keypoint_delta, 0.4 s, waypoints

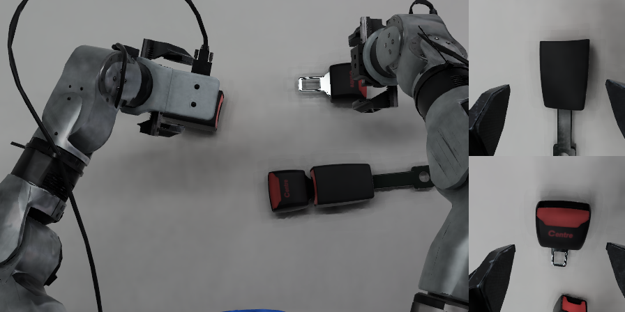R 153 907 292, -18 98 12, 3 13 -99, 71. L -63 897 262, 44 89 14, -19 24 -95, 73. Camera 964, 0 98 20, 100 0 0

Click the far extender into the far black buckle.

R499535499500498507500501498 L499540500497502494499501503
